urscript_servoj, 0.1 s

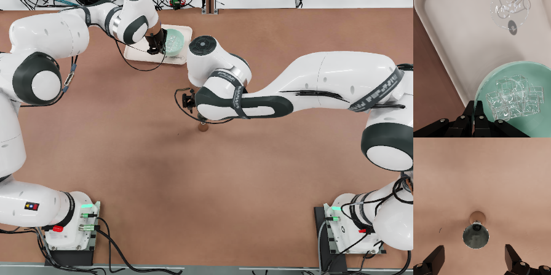R joints 44 26 14 -100 -4 126 58, 353 27 167, -5 2 -100, 3 -100 -2, 82. L joints -9 47 -20 -84 21 136 -95, 689 222 76, 13 -6 -99, 85 -50 14, 5. Camera -62 -7 1060, 33 2 -95, 1 -100 -2
servoj([0.7628, 0.4574, 0.2467, -1.7520, -0.0702, 2.1983, 1.0115]) # right
rq_move(19) # right
servoj([-0.1590, 0.8257, -0.3454, -1.4693, 0.3581, 2.3716, -1.6568]) # left
rq_move(240) # left

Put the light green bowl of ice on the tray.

servoj([0.7918, 0.4596, 0.2276, -1.7465, -0.1164, 2.2041, 1.0674]) # right
servoj([-0.1570, 0.8847, -0.3554, -1.4106, 0.3546, 2.3994, -1.6175]) # left
rq_move(255) # left
